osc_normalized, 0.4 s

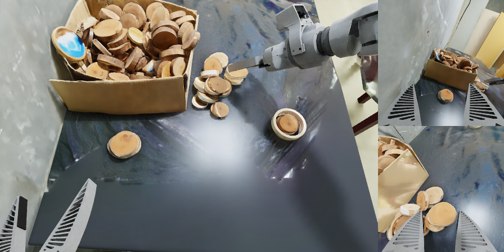R 730 -158 55, 42 42 -81, 38 -89 -26, 81. L 363 252 188, 94 -2 -34, 9 -94 32, 119. Camera 288 65 592, 43 -8 -90, -7 -100 6

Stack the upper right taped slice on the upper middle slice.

[0.010, 0.011, -0.045, 0.000, 0.000, 0.000, -0.34, 0.000, 0.000, 0.000, 0.000, 0.000, 0.000, -0.97]
